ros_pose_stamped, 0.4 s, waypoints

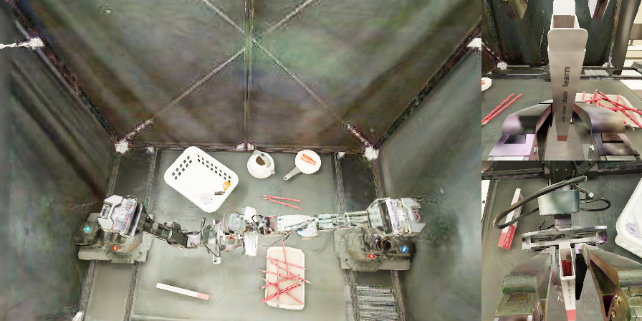R -23 52 240, -3 76 -64, 100 2 -2, 29. L -22 4 141, 4 -100 -5, -100 -4 0, 16. Camera -224 2 1234, 44 1 -90, 3 -100 0
right_pose: {position: {x: -0.0233, y: 0.0524, z: 0.2402}, orientation: {x: -0.637, y: -0.645, z: -0.288, w: 0.309}}
right_gripper: {position: 0.0294}
left_pose: {position: {x: -0.0218, y: 0.0040, z: 0.1415}, orientation: {x: 0.522, y: -0.503, z: 0.499, w: 0.475}}
left_gripper: {position: 0.0157}

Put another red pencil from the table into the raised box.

right_pose: {position: {x: -0.0178, y: 0.0250, z: 0.2666}, orientation: {x: -0.662, y: -0.624, z: -0.274, w: 0.312}}
right_gripper: {position: 0.0297}
left_pose: {position: {x: -0.0218, y: 0.0037, z: 0.1415}, orientation: {x: 0.523, y: -0.503, z: 0.498, w: 0.475}}
left_gripper: {position: 0.0002}
